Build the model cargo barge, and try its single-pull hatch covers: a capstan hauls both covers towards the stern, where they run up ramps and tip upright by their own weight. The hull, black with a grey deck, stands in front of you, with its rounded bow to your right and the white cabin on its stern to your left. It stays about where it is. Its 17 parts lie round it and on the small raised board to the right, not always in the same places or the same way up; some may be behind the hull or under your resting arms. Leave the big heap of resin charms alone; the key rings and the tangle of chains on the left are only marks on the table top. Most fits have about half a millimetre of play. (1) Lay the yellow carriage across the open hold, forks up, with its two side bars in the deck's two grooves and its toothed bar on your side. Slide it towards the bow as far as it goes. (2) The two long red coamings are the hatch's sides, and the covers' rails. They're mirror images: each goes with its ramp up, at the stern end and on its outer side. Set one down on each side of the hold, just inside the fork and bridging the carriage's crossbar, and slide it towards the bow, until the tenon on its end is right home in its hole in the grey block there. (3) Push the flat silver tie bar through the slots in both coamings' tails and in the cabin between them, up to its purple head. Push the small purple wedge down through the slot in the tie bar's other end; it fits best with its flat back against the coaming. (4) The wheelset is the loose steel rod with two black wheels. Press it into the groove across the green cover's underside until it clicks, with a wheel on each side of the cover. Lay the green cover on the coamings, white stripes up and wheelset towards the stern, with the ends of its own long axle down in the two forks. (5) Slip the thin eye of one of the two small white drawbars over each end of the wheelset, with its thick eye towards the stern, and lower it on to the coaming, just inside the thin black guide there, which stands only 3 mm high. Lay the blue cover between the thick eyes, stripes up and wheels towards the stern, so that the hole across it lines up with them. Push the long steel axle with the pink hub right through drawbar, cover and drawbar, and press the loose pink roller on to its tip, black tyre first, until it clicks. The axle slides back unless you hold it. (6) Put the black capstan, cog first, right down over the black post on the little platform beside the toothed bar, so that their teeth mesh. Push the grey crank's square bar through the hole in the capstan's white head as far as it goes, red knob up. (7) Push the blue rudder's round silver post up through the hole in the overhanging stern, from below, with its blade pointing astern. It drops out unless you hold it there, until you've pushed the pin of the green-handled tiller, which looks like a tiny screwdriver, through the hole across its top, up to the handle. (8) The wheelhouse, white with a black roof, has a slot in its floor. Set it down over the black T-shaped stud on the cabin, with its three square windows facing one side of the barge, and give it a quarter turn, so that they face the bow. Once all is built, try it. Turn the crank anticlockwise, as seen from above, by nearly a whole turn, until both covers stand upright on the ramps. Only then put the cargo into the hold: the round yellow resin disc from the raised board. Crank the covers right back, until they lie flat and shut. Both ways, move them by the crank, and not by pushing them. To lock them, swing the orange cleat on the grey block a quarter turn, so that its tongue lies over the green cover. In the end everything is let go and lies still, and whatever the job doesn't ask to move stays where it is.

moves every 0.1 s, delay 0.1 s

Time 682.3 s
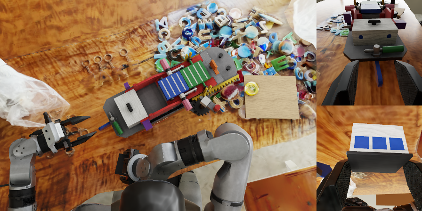C576 R478698256452587508486501401057e540640264 L459686282589521540541502409040e423683217

R502483505498503498490
R502483505497504498490
R502483506497504498490
R501486504498502499490
